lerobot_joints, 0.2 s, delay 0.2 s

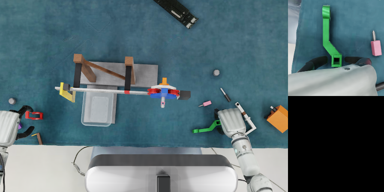R joints -18 -104 56 -95 -54 7 -93, 325 -278 13, -5 29 -96, 99 16 0, 35, tips 1 101 113, -9 129 138, -14 82 80, -29 82 69, -48 84 66. L joints -3 -62 -10 -89 98 75 -5, 319 390 187, 28 -54 -80, 94 -2 34, 47, tips -3 91 119, 13 129 139, 14 82 75, 29 81 63, 47 85 58. Camera 218 13 1135, 19 0 -98, 0 -100 0
{"right_j1.pos": -18.1, "right_j2.pos": -104.2, "right_j3.pos": 56.4, "right_j4.pos": -94.6, "right_j5.pos": -53.6, "right_j6.pos": 6.7, "right_j7.pos": -93.3, "right_grip.pos": 36, "right_thumb_x.pos": 1.3, "right_thumb_y.pos": 101.0, "right_thumb_z.pos": 113.4, "right_index_x.pos": -9.5, "right_index_y.pos": 129.1, "right_index_z.pos": 137.7, "right_middle_x.pos": -13.6, "right_middle_y.pos": 82.2, "right_middle_z.pos": 80.0, "right_ring_x.pos": -29.1, "right_ring_y.pos": 81.9, "right_ring_z.pos": 68.7, "right_little_x.pos": -48.2, "right_little_y.pos": 84.3, "right_little_z.pos": 66.0, "left_j1.pos": -2.8, "left_j2.pos": -61.7, "left_j3.pos": -10.1, "left_j4.pos": -89.3, "left_j5.pos": 97.5, "left_j6.pos": 75.5, "left_j7.pos": -5.5, "left_grip.pos": 49, "left_thumb_x.pos": -3.3, "left_thumb_y.pos": 90.5, "left_thumb_z.pos": 119.0, "left_index_x.pos": 13.2, "left_index_y.pos": 129.4, "left_index_z.pos": 139.4, "left_middle_x.pos": 13.8, "left_middle_y.pos": 82.1, "left_middle_z.pos": 75.5, "left_ring_x.pos": 28.8, "left_ring_y.pos": 81.3, "left_ring_z.pos": 63.5, "left_little_x.pos": 46.8, "left_little_y.pos": 85.2, "left_little_z.pos": 58.2}

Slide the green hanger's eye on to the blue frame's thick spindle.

{"right_j1.pos": -18.3, "right_j2.pos": -105.1, "right_j3.pos": 57.3, "right_j4.pos": -93.6, "right_j5.pos": -54.2, "right_j6.pos": 5.1, "right_j7.pos": -93.5, "right_grip.pos": 3, "right_thumb_x.pos": 2.2, "right_thumb_y.pos": 104.9, "right_thumb_z.pos": 106.8, "right_index_x.pos": -9.4, "right_index_y.pos": 122.1, "right_index_z.pos": 136.0, "right_middle_x.pos": -13.6, "right_middle_y.pos": 82.2, "right_middle_z.pos": 79.8, "right_ring_x.pos": -29.1, "right_ring_y.pos": 81.9, "right_ring_z.pos": 68.7, "right_little_x.pos": -48.2, "right_little_y.pos": 84.3, "right_little_z.pos": 66.0, "left_j1.pos": -2.8, "left_j2.pos": -61.7, "left_j3.pos": -10.1, "left_j4.pos": -89.3, "left_j5.pos": 97.5, "left_j6.pos": 75.5, "left_j7.pos": -5.5, "left_grip.pos": 56, "left_thumb_x.pos": -3.3, "left_thumb_y.pos": 90.8, "left_thumb_z.pos": 118.7, "left_index_x.pos": 13.3, "left_index_y.pos": 129.0, "left_index_z.pos": 139.3, "left_middle_x.pos": 13.8, "left_middle_y.pos": 82.1, "left_middle_z.pos": 75.5, "left_ring_x.pos": 28.8, "left_ring_y.pos": 81.3, "left_ring_z.pos": 63.5, "left_little_x.pos": 46.8, "left_little_y.pos": 85.2, "left_little_z.pos": 58.2}
